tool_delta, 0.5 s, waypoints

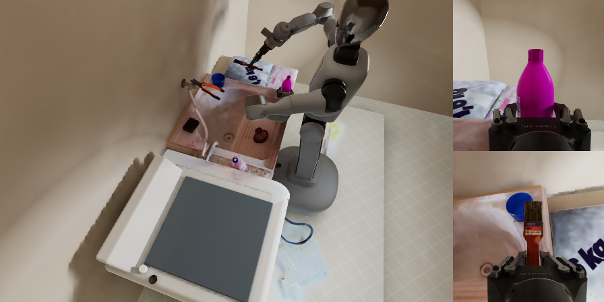R 154 1091 1393, -56 83 4, 34 19 92, 23. L 393 1187 1279, 25 23 94, 97 0 -25, 64. Camera 1261, 0 84 55, 100 0 0

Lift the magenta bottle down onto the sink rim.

R499500500500500500477 L505501501500501500486
